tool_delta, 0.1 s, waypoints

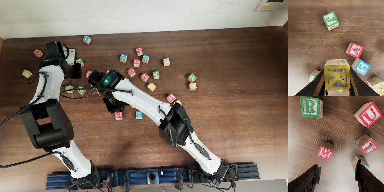R -110 813 268, 1 100 0, 88 -1 47, 55. L -327 804 430, -4 91 40, 100 1 7, 30. Camera 908, -1 93 36, 100 1 0

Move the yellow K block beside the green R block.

R501528480501504469502 L452524475510500481484
